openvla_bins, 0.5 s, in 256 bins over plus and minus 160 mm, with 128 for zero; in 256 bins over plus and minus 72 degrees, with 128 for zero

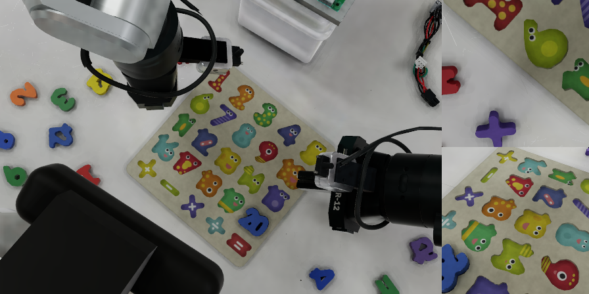R 121 47 763, -81 -4 59, 18 -97 18, 0. L -90 -99 786, 0 19 98, 5 98 -19, 48. Camera 826, 0 -18 -98

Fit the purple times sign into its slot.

128 128 128 128 128 128 0 122 122 128 129 126 121 142
